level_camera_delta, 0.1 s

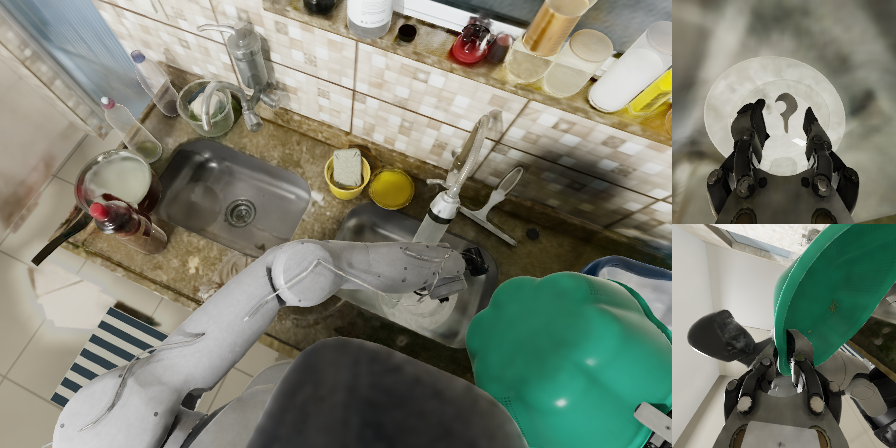R 334 447 -53, -77 2 64, 18 97 18, 6. L 266 956 181, 23 97 8, 29 1 -96, 47. Camera 872, 0 94 35, 100 0 0

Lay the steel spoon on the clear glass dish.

R500500500500500500494 L488468503503498491501
